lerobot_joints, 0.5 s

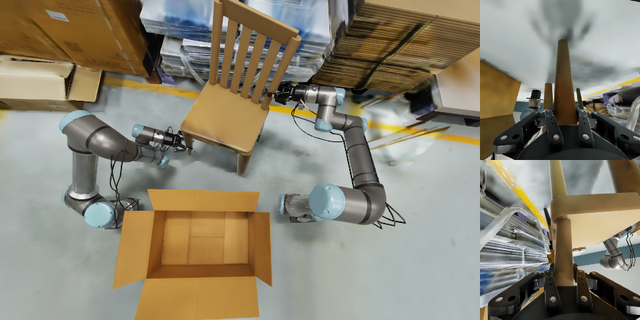R joints 80 -91 107 -126 -23 -59, 561 -258 535, 29 89 -36, -91 37 16, 43. L joints 56 -47 125 -216 -146 33, 403 157 182, -12 -92 -38, 99 -11 -5, 45. Camera 3 -4 1330, 25 -12 -96, -3 -99 11
{"right_j1.pos": 79.7, "right_j2.pos": -90.6, "right_j3.pos": 106.9, "right_j4.pos": -126.1, "right_j5.pos": -22.5, "right_j6.pos": -58.6, "right_grip.pos": 49, "left_j1.pos": 55.7, "left_j2.pos": -47.1, "left_j3.pos": 125.1, "left_j4.pos": -216.3, "left_j5.pos": -145.9, "left_j6.pos": 33.2, "left_grip.pos": 52}

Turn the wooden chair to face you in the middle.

{"right_j1.pos": 81.1, "right_j2.pos": -83.1, "right_j3.pos": 95.4, "right_j4.pos": -108.6, "right_j5.pos": -20.8, "right_j6.pos": -73.4, "right_grip.pos": 3, "left_j1.pos": 51.0, "left_j2.pos": -46.4, "left_j3.pos": 129.0, "left_j4.pos": -230.1, "left_j5.pos": -136.4, "left_j6.pos": 21.9, "left_grip.pos": 6}
